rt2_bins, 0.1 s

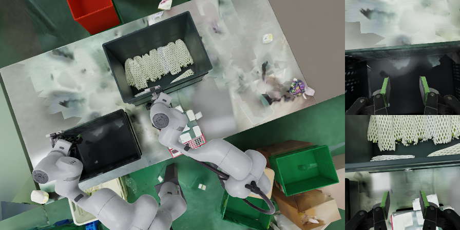R 668 60 370, 42 -2 -91, -6 -100 -1, 55. L 640 616 366, 43 -2 -90, -6 -100 -1, 55. Camera 493 22 1355, 6 -2 -100, -37 -93 -1

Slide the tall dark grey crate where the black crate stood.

0 131 121 129 128 128 128 95 131 121 129 128 128 129 96
